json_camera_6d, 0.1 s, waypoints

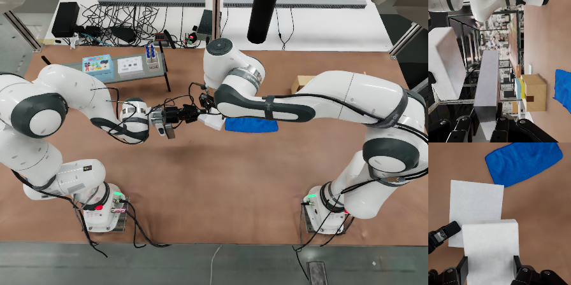R 10 -110 929, -1 40 91, 90 40 -16, 59. L -46 -132 1029, 100 -7 5, -2 37 93, 25. Camera 1159, 2 -40 -91
{"right": {"position": [0.010, -0.110, 0.929], "rotation": [0.432, -0.822, 0.371, 0.902, 0.400, -0.163], "gripper": 0.059}, "left": {"position": [-0.046, -0.132, 1.029], "rotation": [0.083, 0.928, -0.363, -0.018, 0.366, 0.931], "gripper": 0.025}}

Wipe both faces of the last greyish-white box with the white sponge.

{"right": {"position": [-0.001, -0.098, 0.958], "rotation": [0.505, -0.786, 0.357, 0.863, 0.466, -0.194], "gripper": 0.020}, "left": {"position": [-0.045, -0.129, 1.034], "rotation": [0.077, 0.916, -0.395, -0.022, 0.397, 0.917], "gripper": 0.000}}
